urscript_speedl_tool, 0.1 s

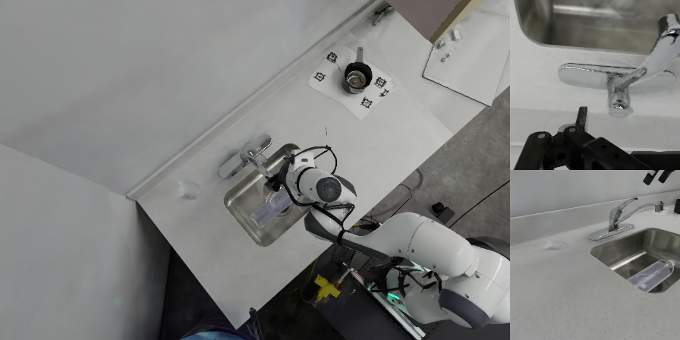R 69 1244 268, -36 87 35, -69 0 -72, 88. Camera 1437, 0 98 21, 100 0 0

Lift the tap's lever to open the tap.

speedl(in_tool([0.003, -0.004, 0.047, 0.00, 0.00, 0.00]), a=5)
rq_move(117)
